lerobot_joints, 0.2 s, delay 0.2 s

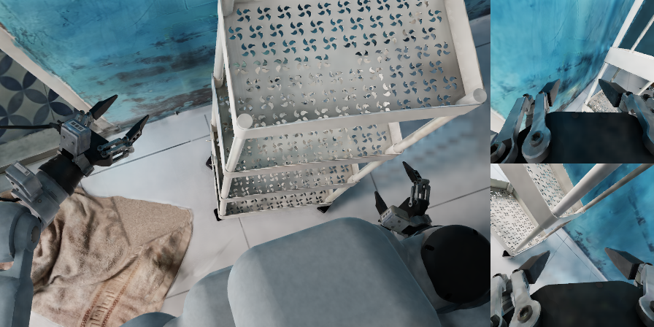R joints -152 76 43 130 -36 10 16, 153 -308 327, 87 -4 -50, 38 -59 71, 101. L joints 104 -21 -64 -125 -71 21 31, 410 164 564, 54 -79 -30, -78 -60 19, 74. Camera 110 46 1458, 15 -5 -99, -32 -95 0
{"right_j1.pos": -152.0, "right_j2.pos": 76.0, "right_j3.pos": 43.5, "right_j4.pos": 130.3, "right_j5.pos": -36.2, "right_j6.pos": 10.3, "right_j7.pos": 15.5, "right_grip.pos": 100, "left_j1.pos": 103.8, "left_j2.pos": -21.2, "left_j3.pos": -63.7, "left_j4.pos": -125.4, "left_j5.pos": -71.4, "left_j6.pos": 21.1, "left_j7.pos": 31.0, "left_grip.pos": 73}

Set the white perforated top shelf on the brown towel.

{"right_j1.pos": -153.9, "right_j2.pos": 73.6, "right_j3.pos": 35.4, "right_j4.pos": 123.5, "right_j5.pos": -54.1, "right_j6.pos": 12.6, "right_j7.pos": 31.0, "right_grip.pos": 100, "left_j1.pos": 98.6, "left_j2.pos": -13.7, "left_j3.pos": -64.3, "left_j4.pos": -124.1, "left_j5.pos": -77.3, "left_j6.pos": 20.7, "left_j7.pos": 36.1, "left_grip.pos": 66}
